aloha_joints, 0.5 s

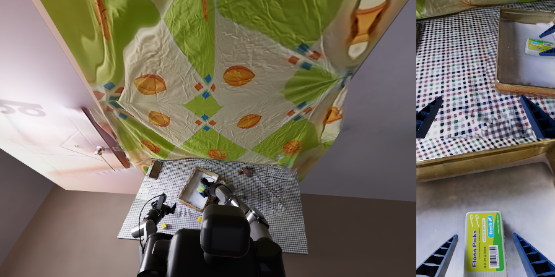R joints -51 -11 44 -47 121 -37 57, 481 84 35, 32 56 -76, 86 -51 -1, 74. L joints 22 10 21 -121 -124 -54 -47, 337 312 125, 78 -21 -59, -24 -97 2, 101. Camera -62 17 1338, 63 4 -78, 7 -100 1
[0.385, 0.179, 0.361, -2.115, -2.166, -0.946, -0.821, 1.00, -0.897, -0.186, 0.773, -0.827, 2.111, -0.652, 0.986, 0.73]

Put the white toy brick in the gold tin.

[0.385, 0.179, 0.361, -2.115, -2.166, -0.946, -0.821, 1.00, -0.873, -0.535, 0.874, -1.518, 2.263, -1.005, 1.517, 0.73]
